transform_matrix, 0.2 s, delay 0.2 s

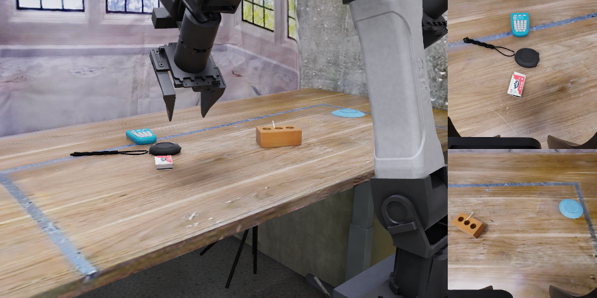R 333 -251 220, 73 0 -68, 0 -100 0, 74. L 461 253 135, 63 -18 -76, -26 -96 1, 61. Camera -214 717 321, 74 -60 -30, -63 -78 0
right matrix: 0.679 0.002 0.734 0.333 0.001 -1.000 0.002 -0.251 0.734 -0.001 -0.679 0.220; gripper: 0.074
left matrix: 0.731 -0.263 0.629 0.461 -0.192 -0.965 -0.180 0.253 0.654 0.011 -0.756 0.135; gripper: 0.061

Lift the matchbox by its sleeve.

left matrix: 0.705 -0.400 0.586 0.504 -0.284 -0.916 -0.284 0.256 0.650 0.034 -0.759 0.080
